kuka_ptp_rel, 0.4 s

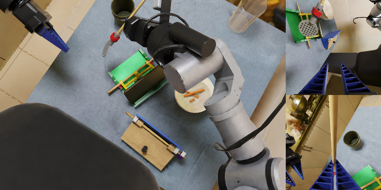R joints -56 -29 45 -98 -62 50 -53, 419 142 256, 30 78 -54, 51 -61 -60, 7. L joints -21 77 -30 -79 143 86 126, 266 252 242, -12 -89 -44, -31 -39 87, 30. Camera 167 -56 904, 14 9 -99, 52 -85 0

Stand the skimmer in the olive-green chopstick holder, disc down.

R: PTP_REL {A1 2.05, A2 1.47, A3 1.76, A4 1.34, A5 7.49, A6 -10.26, A7 -11.09}
R: GRIP(0.0)
L: GRIP(31.4)
